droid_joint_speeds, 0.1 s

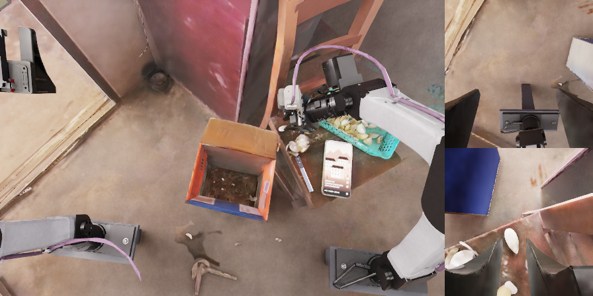R joints 21 116 75 -31 -47 -69, 353 -120 39, -6 75 -65, 99 11 4, 26. L joints 11 86 110 -87 5 9, 280 407 308, 46 0 -89, 1 -100 1, 87. Camera 67 -1 735, 27 7 -96, 10 -99 -4

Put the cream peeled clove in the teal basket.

[0.01, 0.03, -0.03, 0.10, 0.00, 0.01, 0.70, 0.00, 0.00, 0.00, 0.00, 0.00, 0.00, 0.00]
